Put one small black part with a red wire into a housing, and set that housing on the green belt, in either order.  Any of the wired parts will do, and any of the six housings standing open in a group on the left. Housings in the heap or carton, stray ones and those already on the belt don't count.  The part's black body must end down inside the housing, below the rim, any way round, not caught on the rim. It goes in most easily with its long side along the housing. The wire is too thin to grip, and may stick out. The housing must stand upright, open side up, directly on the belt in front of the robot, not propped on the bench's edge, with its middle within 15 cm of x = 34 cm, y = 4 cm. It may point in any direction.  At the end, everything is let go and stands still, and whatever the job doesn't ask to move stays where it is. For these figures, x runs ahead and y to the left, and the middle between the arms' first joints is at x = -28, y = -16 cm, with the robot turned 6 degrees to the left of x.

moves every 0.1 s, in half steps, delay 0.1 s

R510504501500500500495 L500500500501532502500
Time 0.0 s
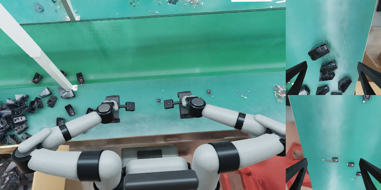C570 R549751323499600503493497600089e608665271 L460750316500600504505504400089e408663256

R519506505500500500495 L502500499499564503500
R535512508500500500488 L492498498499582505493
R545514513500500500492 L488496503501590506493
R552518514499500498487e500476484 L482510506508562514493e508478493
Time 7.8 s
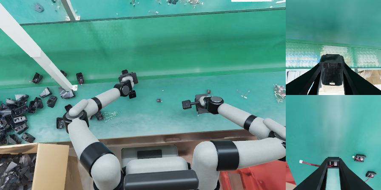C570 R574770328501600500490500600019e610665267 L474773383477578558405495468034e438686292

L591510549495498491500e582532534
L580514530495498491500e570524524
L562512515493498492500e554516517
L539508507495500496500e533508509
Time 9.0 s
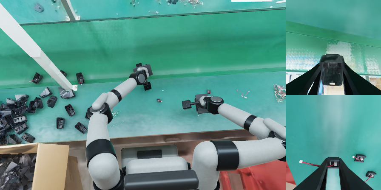C570 R574770328501600500490500600019e609666268 L491775391481582553406500467034e455692299

hold
R480500514503498501500 L499512505
R461500529505498501500 L499524510
R445500541509494504500 L505530509
R446500543511494503500 L515526505
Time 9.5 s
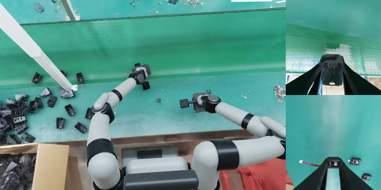C570 R568770332499600502489498599019e608668271 L489779392479582553406498466034e457694299

R453504543510496501500 L515516505
R451504542510496501500 L510510506
R449502543510496501500 L508504502501502497530
R450502541510496501500 L506502499501500497530
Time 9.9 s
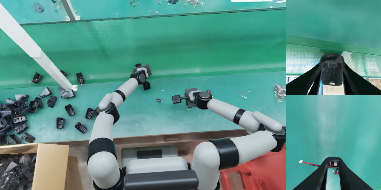C570 R559770339498600508487492599019e605673277 L490782394480582553406499466044e461695300

R451502542510496501500 L504500500502500499532
R451502542510496501500 L504496500502500499516
R451502542511496503500 L504482500502500499507
R451502542509494504500 L503470501
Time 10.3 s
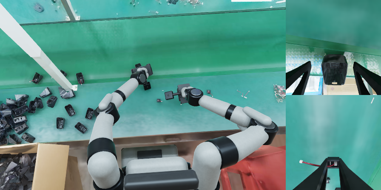C570 R549770347497599513484486598019e601678282 L492781393482583553406500467075e459694300

R451502542510496501500 L489450502
R449500543510496501500 L483432503
R445500541511494503500 L461442500501502502500
R449500543511496503500 L441458497498506501500
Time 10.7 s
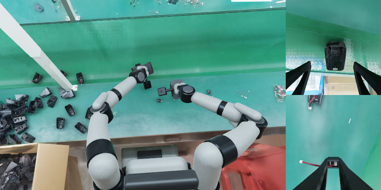C570 R539770355495598519481480596019e596683288 L490771392483582554405501468075e452690299

R450502541508496502500 L429470493496508500500
R447502540508496502500 L430470494496508500500
R447500540511496503500 L440466496497510502500
R449502539511496503500 L443464494498510501500
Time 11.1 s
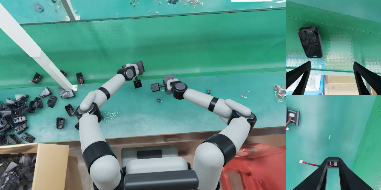C570 R530771362493597524479475594019e589688293 L476766391485584552404499473075e443684296

R450502541508496502500 L445466493497510499500
R448500542510496501500 L438468492496508500500
R445498541511494503500 L439466494497508499500
R444500539509494504500 L443464494497510499500
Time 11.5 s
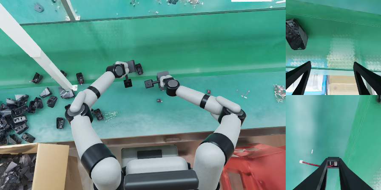C570 R520771370492595529477470592019e582692297 L465760389489586550402500480075e437678294

R446500543511496503500 L446468494497510499500
R445498541511496503500 L447468496497508499500
R441498538509494504500 L451470496498506501500
R445498541511494503500 L450472497498506501500
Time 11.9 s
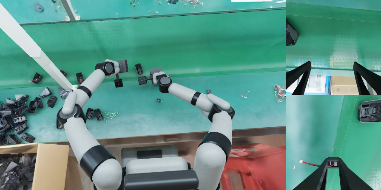C570 R511772377490594533475465590019e573695301 L456756387493587548401500486075e433673291

R445498541511496503500 L455472498498506501500
R443500537511494503500 L458474499498506501500
R447498535509494504500 L466476501
R455498530509496504500 L473480502
